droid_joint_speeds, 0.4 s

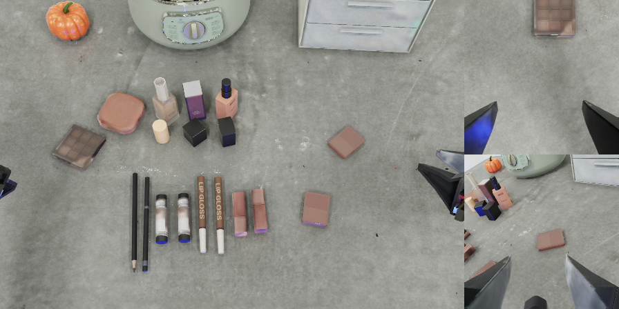R joints -29 82 35 -7 -64 -33, 322 -307 117, 66 65 -38, 58 -76 -29, 47. L joints 15 83 62 -52 15 39, 311 339 116, 32 -17 -93, -44 -90 1, 77. Camera 21 -10 703, 48 0 -88, -1 -100 0

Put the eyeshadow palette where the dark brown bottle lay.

done
